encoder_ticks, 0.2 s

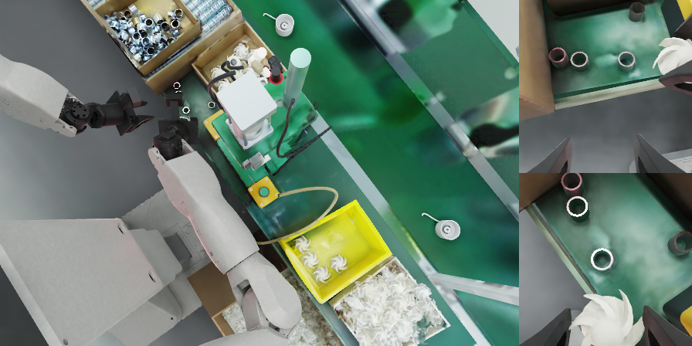R joints -46 -12 94 97 -85 -40 -48, 367 257 53, 30 43 -85, 82 -58 0, 51. L joints 23 90 -89 -129 72 -10 -35, 299 343 71, 67 -12 -73, -18 -98 0, 45. Camera 397 -85 1117, 6 9 -99, 82 -58 -1
1520,1914,3120,3155,1085,1593,1503,51,2314,3068,1039,583,2871,1937,1646,45

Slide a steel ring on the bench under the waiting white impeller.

1519,1917,3124,3152,1090,1597,1506,9,2315,3069,1039,582,2872,1939,1649,45
